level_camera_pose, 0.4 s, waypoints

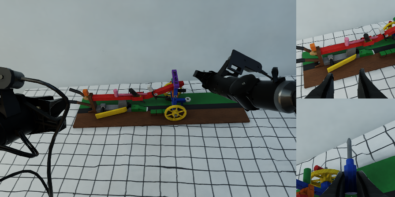R 171 396 487, -16 50 85, 88 46 -10, 11. L -198 258 262, 25 46 85, 96 0 -28, 22. Camera 550, -4 70 72, 100 5 0
R543599372484550585588546490011 L451565316525546585596500472022

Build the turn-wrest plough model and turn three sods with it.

R510583357459539582568573499000 L451565316525546585596500472023
